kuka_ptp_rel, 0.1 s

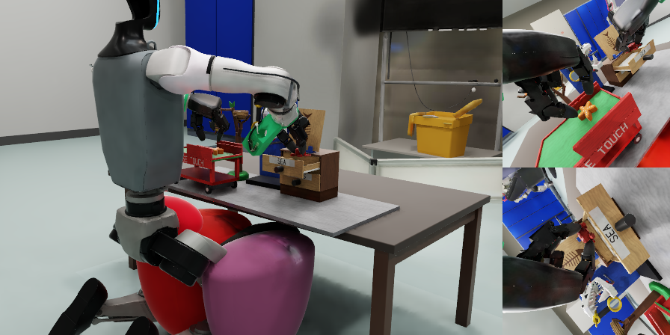R joints -61 -58 82 1 -51 5 -10, 375 -130 147, 61 -30 -74, 30 94 -14, 27, tips 4 68 132, 2 104 125, -42 41 60. L joints -48 78 -70 -23 29 5 4, 290 128 161, 32 12 -94, -41 91 -2, 39, tips 3 -61 131, -1 -109 127, -42 -40 59. Camera -521 -933 352, 66 72 -20, 74 -67 0

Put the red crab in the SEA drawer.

R: PTP_REL {A1 0.33, A2 0.57, A3 0.19, A4 0.90, A5 -0.22, A6 0.10, A7 -0.52}
R: GRIP(0.0)
L: GRIP(44.4)
